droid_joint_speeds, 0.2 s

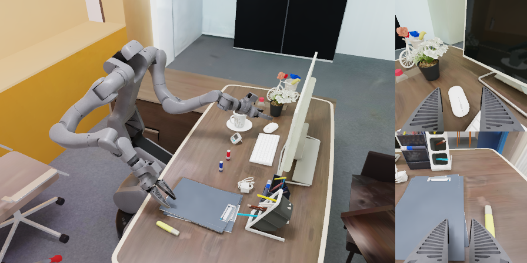R joints -120 -35 49 -141 73 -61 -18, 391 -442 79, 70 -5 -71, -9 -100 -2, 49. L joints 53 -19 -4 -103 -5 49 53, 666 373 132, 60 63 -49, 72 -69 0, 89. Camera 901 -1460 1240, -29 77 -56, 94 35 0

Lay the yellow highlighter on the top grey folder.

[-0.02, -0.11, 0.18, 0.19, 0.20, -0.07, -0.04, 0.58, 0.00, 0.00, 0.00, 0.00, 0.00, 0.00, 0.00, 0.25]
